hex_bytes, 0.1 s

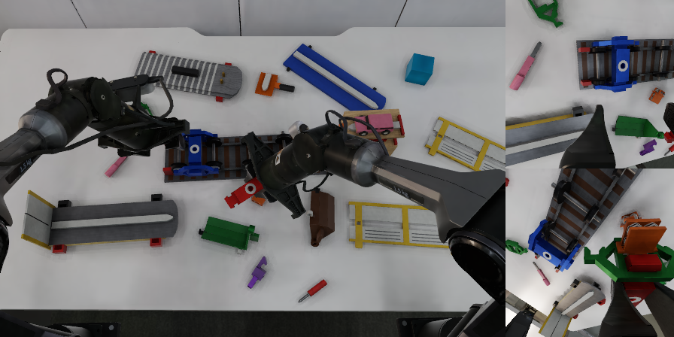R 3 719 265, -41 91 9, 55 33 -77, 26. L -171 687 331, 27 95 15, 96 -28 3, 65. Camera 845, -1 92 38, 100 1 0

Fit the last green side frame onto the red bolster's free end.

800800800800800800FFF92975B8578717CF6EA559
